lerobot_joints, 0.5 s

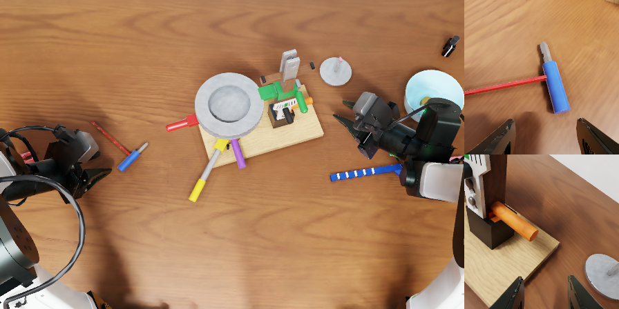R joints -7 110 39 38 -53 -43, 412 -177 81, 62 71 -33, 78 -57 25, 27. L joints 32 109 53 -36 51 83, 314 298 44, 41 -65 -63, -80 -59 8, 41. Camera 35 35 898, 33 1 -94, 1 -100 0
{"right_j1.pos": -7.3, "right_j2.pos": 110.1, "right_j3.pos": 39.5, "right_j4.pos": 37.9, "right_j5.pos": -53.1, "right_j6.pos": -42.5, "right_grip.pos": 29, "left_j1.pos": 31.8, "left_j2.pos": 108.9, "left_j3.pos": 52.9, "left_j4.pos": -35.6, "left_j5.pos": 51.0, "left_j6.pos": 83.4, "left_grip.pos": 44}

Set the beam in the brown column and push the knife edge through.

{"right_j1.pos": -7.3, "right_j2.pos": 110.1, "right_j3.pos": 39.5, "right_j4.pos": 37.9, "right_j5.pos": -53.1, "right_j6.pos": -42.5, "right_grip.pos": 30, "left_j1.pos": 36.7, "left_j2.pos": 111.2, "left_j3.pos": 48.7, "left_j4.pos": -32.0, "left_j5.pos": 60.1, "left_j6.pos": 89.8, "left_grip.pos": 45}
